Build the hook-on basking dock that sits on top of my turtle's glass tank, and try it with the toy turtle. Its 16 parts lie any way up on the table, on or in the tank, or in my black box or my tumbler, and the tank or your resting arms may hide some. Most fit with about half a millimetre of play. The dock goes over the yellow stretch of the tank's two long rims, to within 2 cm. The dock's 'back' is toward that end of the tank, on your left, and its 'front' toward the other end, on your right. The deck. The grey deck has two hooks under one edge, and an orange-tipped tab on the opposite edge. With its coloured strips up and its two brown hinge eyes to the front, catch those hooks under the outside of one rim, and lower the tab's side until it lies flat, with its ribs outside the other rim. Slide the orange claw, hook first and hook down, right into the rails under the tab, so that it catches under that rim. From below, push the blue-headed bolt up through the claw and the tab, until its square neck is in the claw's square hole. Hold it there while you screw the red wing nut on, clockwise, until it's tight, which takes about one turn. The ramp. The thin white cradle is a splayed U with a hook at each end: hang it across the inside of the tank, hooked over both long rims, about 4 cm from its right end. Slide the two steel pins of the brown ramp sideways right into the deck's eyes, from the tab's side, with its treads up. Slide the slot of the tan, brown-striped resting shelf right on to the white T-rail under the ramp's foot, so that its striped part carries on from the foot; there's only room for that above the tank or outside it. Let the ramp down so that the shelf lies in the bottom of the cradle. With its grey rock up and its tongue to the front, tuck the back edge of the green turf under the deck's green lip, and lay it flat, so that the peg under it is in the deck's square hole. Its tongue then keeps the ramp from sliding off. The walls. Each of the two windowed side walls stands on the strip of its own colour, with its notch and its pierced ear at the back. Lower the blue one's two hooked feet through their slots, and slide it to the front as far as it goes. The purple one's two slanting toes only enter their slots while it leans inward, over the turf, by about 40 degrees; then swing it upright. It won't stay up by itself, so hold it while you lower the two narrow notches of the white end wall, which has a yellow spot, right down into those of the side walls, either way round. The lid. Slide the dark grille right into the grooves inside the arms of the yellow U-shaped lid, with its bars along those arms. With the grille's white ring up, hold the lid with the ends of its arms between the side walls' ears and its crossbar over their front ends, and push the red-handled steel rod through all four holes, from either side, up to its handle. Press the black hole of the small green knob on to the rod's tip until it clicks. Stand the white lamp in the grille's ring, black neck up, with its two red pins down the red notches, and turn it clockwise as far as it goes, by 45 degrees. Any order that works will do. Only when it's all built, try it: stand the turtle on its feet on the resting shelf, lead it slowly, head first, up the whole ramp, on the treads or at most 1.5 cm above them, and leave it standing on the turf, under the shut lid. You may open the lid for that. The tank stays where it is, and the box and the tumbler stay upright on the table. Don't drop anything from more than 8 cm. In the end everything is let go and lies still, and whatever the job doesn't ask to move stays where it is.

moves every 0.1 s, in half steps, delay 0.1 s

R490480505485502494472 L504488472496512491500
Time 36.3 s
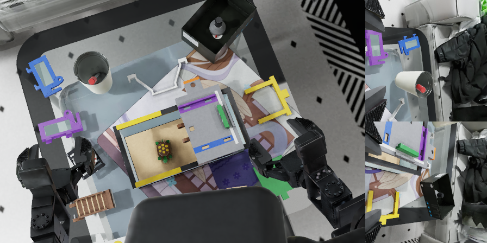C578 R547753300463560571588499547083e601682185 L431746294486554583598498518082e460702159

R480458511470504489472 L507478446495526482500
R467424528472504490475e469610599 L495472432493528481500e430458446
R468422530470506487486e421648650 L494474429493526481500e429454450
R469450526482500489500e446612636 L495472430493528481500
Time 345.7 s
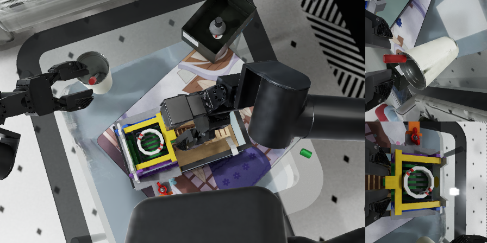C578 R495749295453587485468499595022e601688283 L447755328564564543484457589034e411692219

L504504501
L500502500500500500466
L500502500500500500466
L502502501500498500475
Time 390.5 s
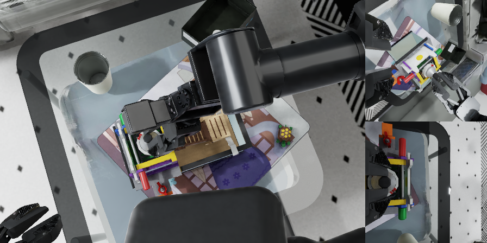C578 R481738289454588486468499595020e585663306 L436728252562553558578451461029e399632156

R501510502
R502504501
hold
hold
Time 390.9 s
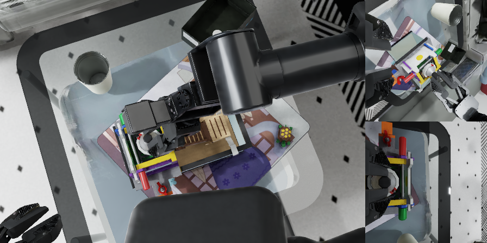C578 R481739290454588486468499595020e585663306 L436728252562553558578451461029e399632156

hold
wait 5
R502502501501512498490
R502502501501524498490
R501502498498528499490
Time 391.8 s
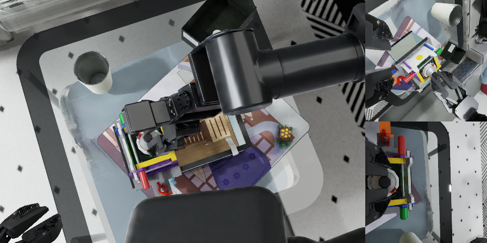C578 R481739290454588490477498597020e584666305 L436728252562553558578451461029e399632156

R500502500498530499490
R502502501500530500490
R502502501500528500490
R500502500500528500490e500516492
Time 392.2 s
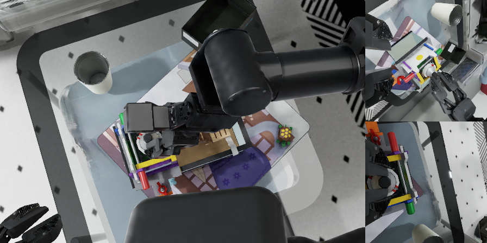C578 R481739290452588500498499600020e584673301 L436728252562553558578451461029e399632156

R499502502500530500490e500512494
R501502502500528500490
R500502500500528500490
R500502500500530500490
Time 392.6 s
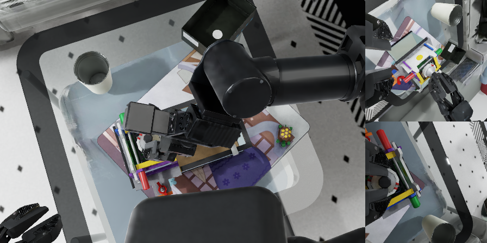C578 R481739290453588511520498598020e584677299 L436728252562553558578451461029e399632156

R500502500500530500490
R501502498500528500490
R501502498500528500490
R501502498500528500490
